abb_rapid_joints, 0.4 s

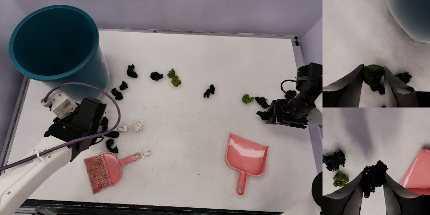R joints -13 117 90 -64 8 86, 375 -383 57, -4 -12 -99, -99 17 2, 28. L joints -21 90 51 -30 -43 -61, 323 289 71, 48 56 -67, 76 -65 0, 31. Camera 147 2 763, 34 1 -94, 4 -100 1
T_ROB_R: MoveAbsJ [-12.8,117.1,90.4,-64.2,7.8,86.4], vmax, fine, tool0;
T_ROB_R: g_MoveTo 27.9;
T_ROB_L: MoveAbsJ [-21.3,89.7,50.7,-30.2,-43.4,-61.1], vmax, fine, tool0;
T_ROB_L: g_MoveTo 30.6;

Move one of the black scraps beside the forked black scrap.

T_ROB_R: MoveAbsJ [-12.8,114.4,92.6,-68.2,7.9,86.9], vmax, fine, tool0;
T_ROB_R: g_MoveTo 23.6;
T_ROB_L: MoveAbsJ [-21.1,90.0,50.7,-30.5,-43.3,-60.9], vmax, fine, tool0;
T_ROB_L: g_MoveTo 26.0;
